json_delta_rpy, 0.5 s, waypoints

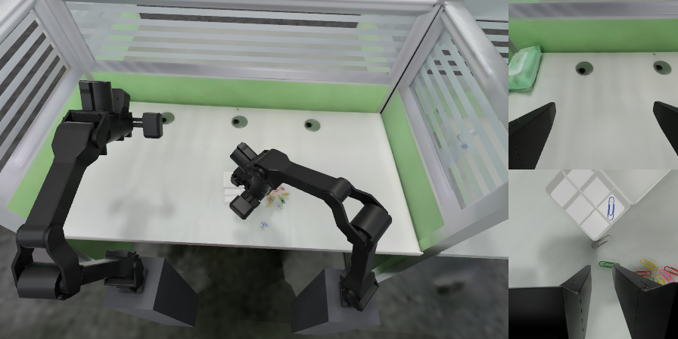R 254 -18 64, 13 14 -98, 80 -61 2, 19. L 357 316 281, 78 2 -63, 2 -100 -1, 86. Camera -143 -21 845, 54 1 -84, 6 -100 3

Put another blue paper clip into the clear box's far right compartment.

{"right": {"position": {"x": -66.9, "y": -50.3, "z": -31.6}, "rotation": {"roll": -8.6, "pitch": 7.4, "yaw": 6.7}, "grip": 0.21}, "left": {"position": {"x": 0.0, "y": 0.1, "z": 0.1}}}
